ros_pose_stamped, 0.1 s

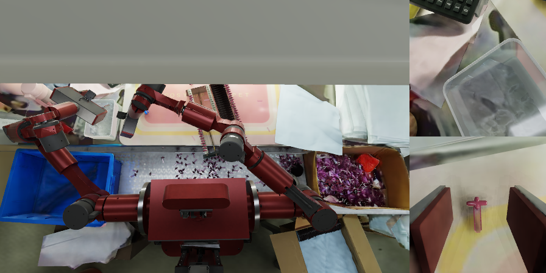R 384 309 188, 11 46 -88, 98 -21 1, 36. L 448 414 279, 58 -2 -81, -50 -80 -34, 92. Base. Camera 65 -20 1036, 28 0 -96, -2 -100 0
right_pose: {position: {x: 0.3844, y: 0.3087, z: 0.1882}, orientation: {x: -0.755, y: -0.609, z: -0.192, w: 0.150}}
right_gripper: {position: 0.0363}
left_pose: {position: {x: 0.4477, y: 0.4138, z: 0.2790}, orientation: {x: -0.902, y: 0.306, z: -0.293, w: 0.088}}
left_gripper: {position: 0.0919}
base: {forward: 0.0000, left: 0.0000, turn_left: 0.000}

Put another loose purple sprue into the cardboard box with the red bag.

right_pose: {position: {x: 0.3809, y: 0.3118, z: 0.1797}, orientation: {x: -0.757, y: -0.607, z: -0.190, w: 0.149}}
right_gripper: {position: 0.0361}
left_gripper: {position: 0.0918}
